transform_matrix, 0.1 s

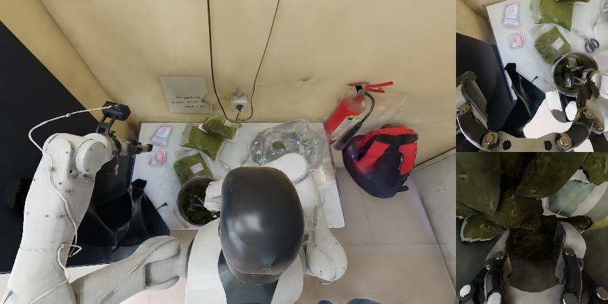R 227 93 52, 1 5 -100, 98 -18 0, 55. L 354 349 508, 53 -13 -84, -25 -97 0, 120. Camera 15 55 1183, 41 -2 -91, -2 -100 2
right matrix: 0.184 0.983 0.010 0.227 0.982 -0.184 0.052 0.093 0.053 0.000 -0.999 0.052; gripper: 0.055
left matrix: 0.814 -0.247 0.525 0.354 -0.210 -0.969 -0.131 0.349 0.541 -0.004 -0.841 0.508; gripper: 0.120

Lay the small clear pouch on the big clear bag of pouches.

right matrix: 0.176 0.984 0.009 0.227 0.983 -0.176 0.052 0.093 0.052 -0.001 -0.999 0.068; gripper: 0.054
